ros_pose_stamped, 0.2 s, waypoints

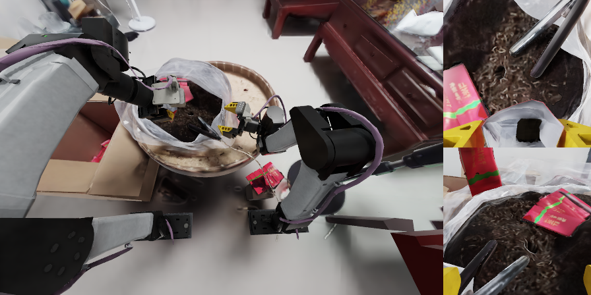R 376 -24 556, 35 94 1, 92 -34 19, 80. L 355 156 645, 38 -37 -85, -92 -6 -39, 45. Camera 49 8 981, 42 -4 -91, -4 -100 2
right_pose: {position: {x: 0.3756, y: -0.0245, z: 0.5557}, orientation: {x: -0.537, y: -0.456, z: -0.618, w: 0.349}}
right_gripper: {position: 0.0800}
left_pose: {position: {x: 0.3546, y: 0.1560, z: 0.6446}, orientation: {x: -0.673, y: 0.687, z: -0.275, w: 0.008}}
left_gripper: {position: 0.0452}

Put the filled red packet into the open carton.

right_pose: {position: {x: 0.3722, y: -0.0275, z: 0.5657}, orientation: {x: -0.531, y: -0.458, z: -0.627, w: 0.341}}
right_gripper: {position: 0.0803}
left_pose: {position: {x: 0.3522, y: 0.2293, z: 0.6301}, orientation: {x: -0.732, y: 0.641, z: -0.211, w: 0.091}}
left_gripper: {position: 0.0399}
